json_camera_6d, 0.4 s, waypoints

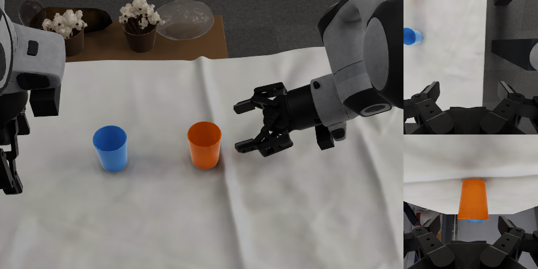R 70 -12 1102, -89 28 36, -1 79 -61, 85. L -234 30 745, -1 62 78, 8 78 -62, 85. Camera 946, 0 -62 -79
{"right": {"position": [0.070, -0.012, 1.102], "rotation": [0.458, 0.549, 0.700, -0.006, 0.789, -0.614], "gripper": 0.085}, "left": {"position": [-0.234, 0.030, 0.745], "rotation": [0.996, -0.057, 0.062, 0.083, 0.783, -0.617], "gripper": 0.085}}

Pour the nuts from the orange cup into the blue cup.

{"right": {"position": [0.042, -0.002, 1.113], "rotation": [0.455, 0.563, 0.690, -0.015, 0.780, -0.626], "gripper": 0.085}, "left": {"position": [-0.234, 0.030, 0.745], "rotation": [0.996, -0.057, 0.062, 0.083, 0.783, -0.617], "gripper": 0.085}}
